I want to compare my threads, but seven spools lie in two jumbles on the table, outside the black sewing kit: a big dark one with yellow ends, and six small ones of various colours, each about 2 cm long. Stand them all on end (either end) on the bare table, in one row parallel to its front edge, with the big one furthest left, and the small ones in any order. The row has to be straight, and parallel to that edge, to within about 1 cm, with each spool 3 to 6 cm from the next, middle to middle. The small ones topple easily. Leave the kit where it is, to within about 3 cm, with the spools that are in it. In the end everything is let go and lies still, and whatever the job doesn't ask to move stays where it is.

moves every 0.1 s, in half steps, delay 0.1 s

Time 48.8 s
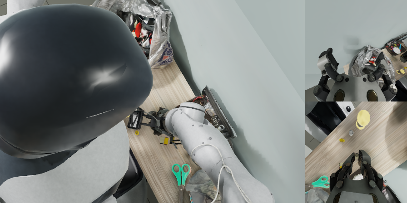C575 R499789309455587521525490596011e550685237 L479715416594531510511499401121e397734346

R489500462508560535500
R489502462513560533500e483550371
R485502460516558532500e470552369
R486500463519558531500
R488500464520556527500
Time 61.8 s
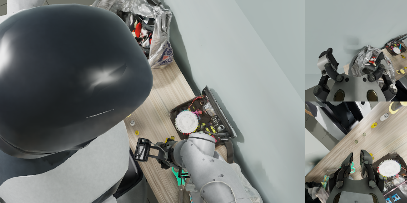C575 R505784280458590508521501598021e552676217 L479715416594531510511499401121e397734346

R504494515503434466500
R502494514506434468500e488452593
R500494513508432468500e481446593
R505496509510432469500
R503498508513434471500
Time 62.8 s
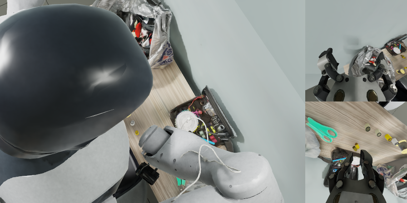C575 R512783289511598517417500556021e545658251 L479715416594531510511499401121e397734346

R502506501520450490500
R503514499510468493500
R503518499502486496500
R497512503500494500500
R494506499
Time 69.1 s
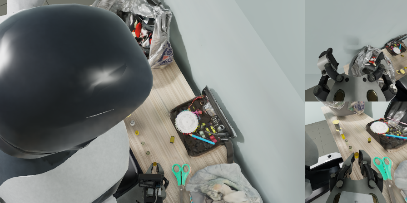C575 R504788273502533594600499498011e531701181 L479715416594531510511499401121e397734346

R495508502
hold
hold
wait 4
R500504500
R503508499
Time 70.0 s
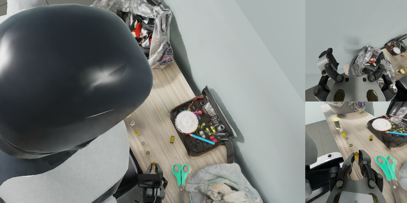C575 R503791273501533594600500498011e531704183 L479715416594531510511499401121e397734346

R501508498
R500506500
R498504499498500499516
R498504499498500499516
R499504497498500499512
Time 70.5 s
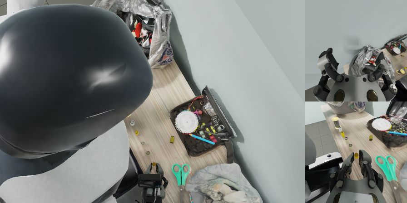C575 R503792274502533595600499498019e531705183 L479715416594531510511499401121e397734346

R499504497
R502504496
R502504496
R501504498
R501492489
R502480481497498501500
R500474487485476500500
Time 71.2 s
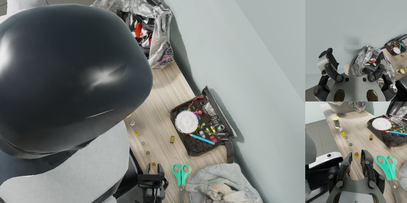C575 R503792272501534594600499499026e532703183 L479715416594531510511499401121e397734346

R502472501475454497500
R516470514473444492500
R518474517473440487500
R519476522474436484494e522462515
R515478525475434482494e532476535
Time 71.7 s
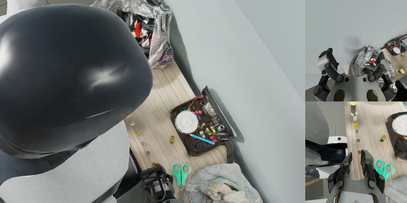C575 R501790270464558573590503543026e536688181 L479715416594531510511499401121e397734346

R514480531479436479495
R508482530480434477500
R507484528481432474500
R509486528483432470500
R508488526486432469500e537482605
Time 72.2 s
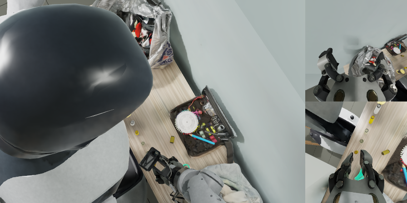C575 R503788273448580529553504585020e546682197 L479715416594531510511499401121e397734346

R505488527488432468500e529480608
R507488528495434467500
R507488528498432466500
R507490523500434467500
R504490524503434466500e494452612
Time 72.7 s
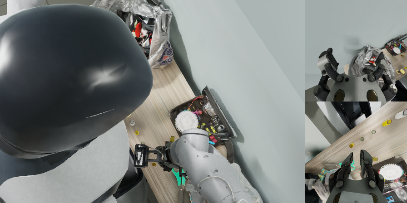C575 R507787277468595496500505600020e552677223 L479715416594531510511499401121e397734346

R505490522508432468500e488444602
R509490519511430467500
R510490516514434469500
R508492515517434473500
R508492515520434476500e474444561
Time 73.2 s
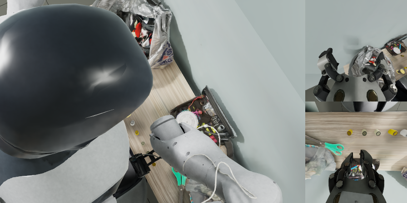C575 R511785284502600497446503584020e549667242 L479715416594531510511499401121e397734346

R508492515521434479500e470440561
R515492509524432478500
R514496509525434483500
R513500506518440491500
R516500508514444493500
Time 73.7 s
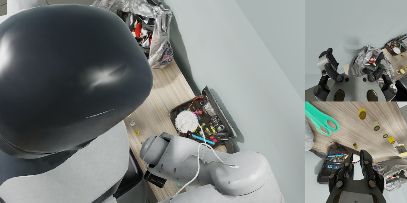C575 R514784289512596526409501541020e545657252 L479715416594531510511499401121e397734346

R519506507506464496500
R519514502499484497500
R507510503498494499500
R499506497
R494502495
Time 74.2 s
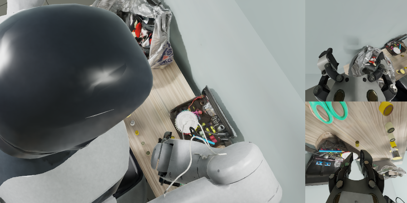C575 R518786292509594533402502521020e542654255 L479715416594531510511499401121e397734346

R495502496
R495500496
R495500496
R495500497
R496500498
hold
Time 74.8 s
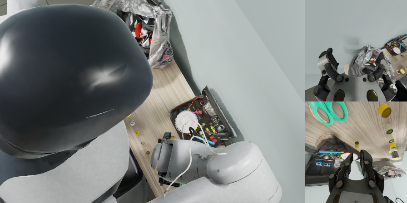C575 R518786291508594533402501520020e542654255 L479715416594531510511499401121e397734346

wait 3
R499512502
R499524502
R502542501
R503552499
R501544498
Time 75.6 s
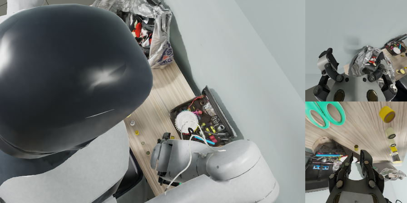C575 R517791292508594533402501520020e542658257 L479715416594531510511499401121e397734346

R499530497
R501518498
R503514499
R503508499500500500488
R503504499500500500488
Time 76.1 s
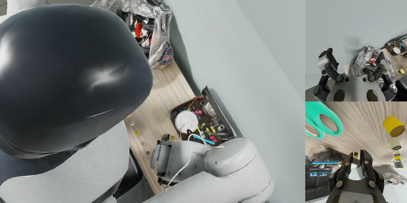C575 R517797291508594532402501520018e543665259 L479715416594531510511499401121e397734346

R503502499500500500493
hold
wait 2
R502502501500500500504
hold
hold
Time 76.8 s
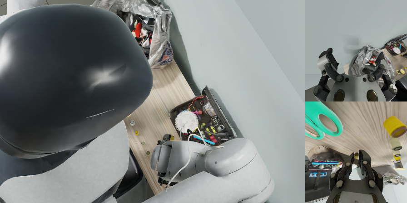C575 R517797292507594533402501520012e543664258 L479715416594531510511499401121e397734346

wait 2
R502486496
R500472496
R496450485495514502500
R490436473488528503500
R489446475481546509500
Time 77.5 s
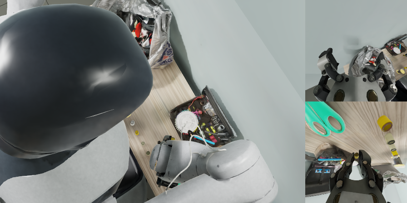C575 R517793290508595530403501523012e543660257 L479715416594531510511499401121e397734346

R491466482474558512500
R492478490476562518500
R490480493477562520500
R492484490478562523500
R493488490482562525500
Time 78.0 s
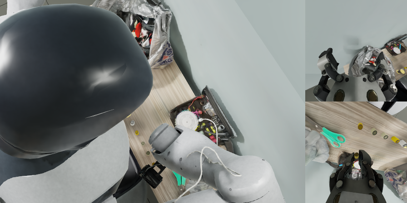C575 R514785282505600503425502567012e546656249 L479715416594531510511499401121e397734346

R494490489486564526500
R493492486487564529500
R493492486490564531500
R495494487495564531500e514512436
R495496487498564532500e512516426
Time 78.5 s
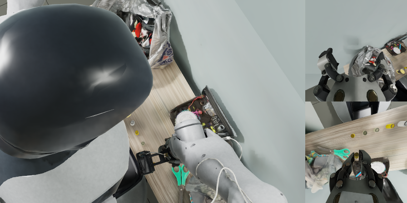C575 R511782278474596494477500597012e550661235 L479715416594531510511499401121e397734346

R498498481498564532500
R498498481503566532500
R495498482506566534500
R493500481511564534500
R495502482514564531500
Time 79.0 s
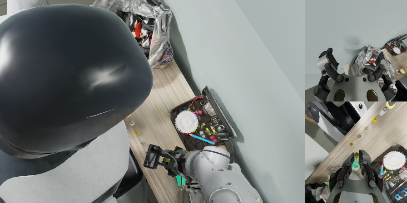C575 R510781275450585518533499594012e551667213 L479715416594531510511499401121e397734346

R494502480517566530500e460550367
R491502481520566529500e447554367
R491502481523568526500
R491504481524566524500
R490506478526564521500
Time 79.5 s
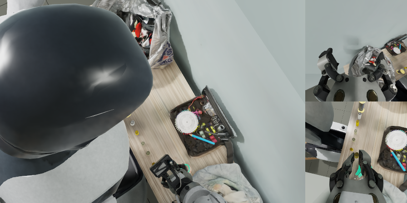C575 R509782272454565561579498562012e541678186 L479715416594531510511499401121e397734346

R490508478527564517500
R489514475528564515500
R488518473529564513500e474558486
R485530471525554507500e486570507
R479540470520544505500
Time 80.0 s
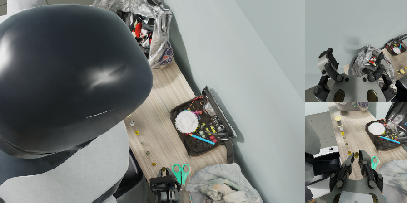C575 R510783268493539592600497508012e531689175 L479715416594531510511499401121e397734346

R476542480509520504500
R478540490
R497520501
R501506503
hold
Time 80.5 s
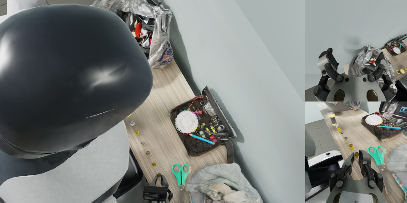C575 R507791264505534594600499495012e531700180 L479715416594531510511499401121e397734346

hold
R503498503
R503498503
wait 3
R500504500
R501510498
R499510497
